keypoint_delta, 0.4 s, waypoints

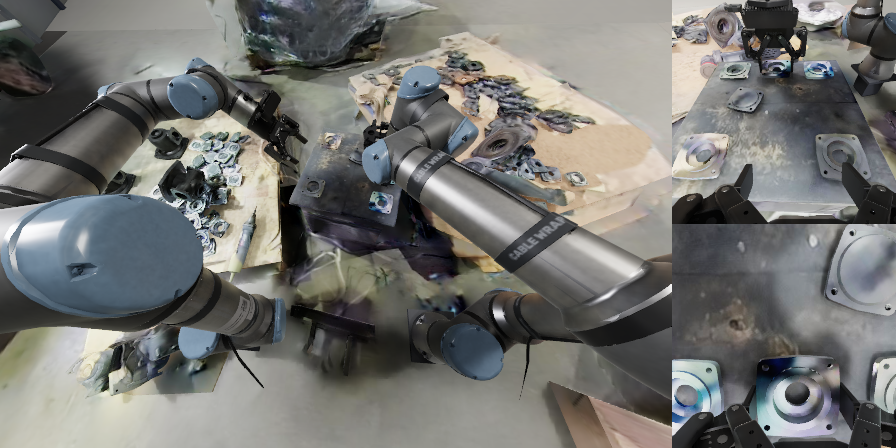R 159 558 411, -1 100 1, 27 0 96, 76. L -127 485 455, 72 67 -20, -26 0 -96, 88. Camera 567, -3 93 38, 100 3 0

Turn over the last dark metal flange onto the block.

R502504499507500523494500479 L500500500500500500500501500
